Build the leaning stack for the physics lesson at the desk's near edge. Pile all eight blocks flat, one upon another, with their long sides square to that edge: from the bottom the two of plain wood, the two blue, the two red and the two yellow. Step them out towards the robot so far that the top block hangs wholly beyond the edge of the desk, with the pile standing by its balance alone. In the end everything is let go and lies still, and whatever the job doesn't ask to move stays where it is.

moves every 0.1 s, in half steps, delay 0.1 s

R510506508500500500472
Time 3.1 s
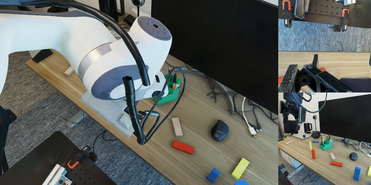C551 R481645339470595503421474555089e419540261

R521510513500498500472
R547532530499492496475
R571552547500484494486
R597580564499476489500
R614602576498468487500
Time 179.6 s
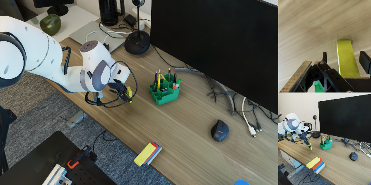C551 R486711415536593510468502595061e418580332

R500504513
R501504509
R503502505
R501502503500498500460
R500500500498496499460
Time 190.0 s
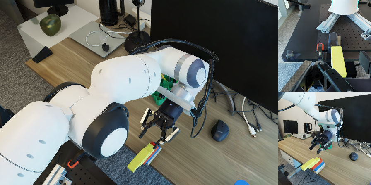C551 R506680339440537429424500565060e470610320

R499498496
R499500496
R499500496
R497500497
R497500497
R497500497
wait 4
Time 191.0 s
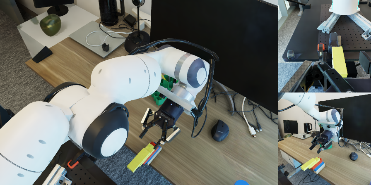C551 R506680338440536429424501565060e470609320

hold
hold
hold
hold
hold
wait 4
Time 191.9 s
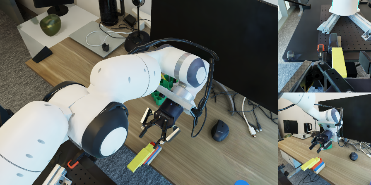C551 R505679338440536429424501564060e470609321

R502504501
R502504501
hold
hold
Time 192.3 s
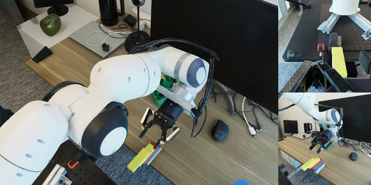C551 R506680338440537429423501564060e470609321

done
